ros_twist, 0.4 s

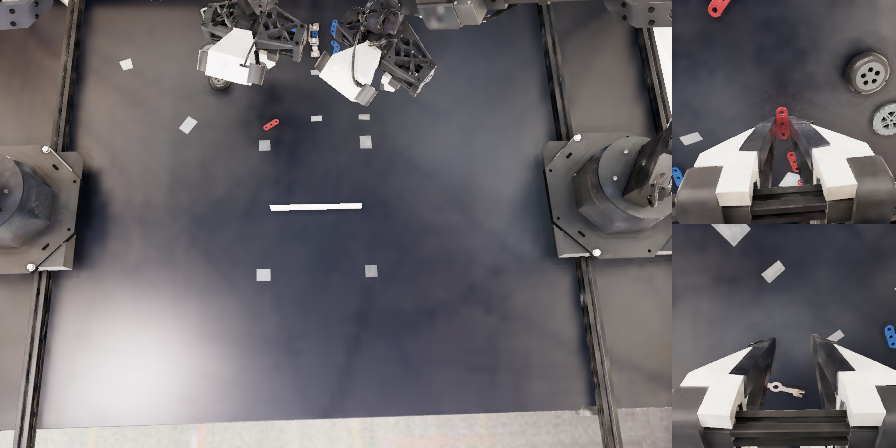R 200 -101 55, 2 4 -100, 65 76 5, 26. L 242 85 38, -1 2 -100, 26 97 1, 8. Camera -232 -22 785, 25 -1 -97, -3 -100 0

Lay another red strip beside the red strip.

right_twist: {linear: {x: -0.060, y: -0.009, z: -0.001}, angular: {x: 0.00, y: 0.01, z: -0.44}}
right_gripper: {position: 0.027}
left_twist: {linear: {x: 0.018, y: -0.009, z: -0.024}, angular: {x: 0.00, y: 0.00, z: 0.32}}
left_gripper: {position: 0.001}
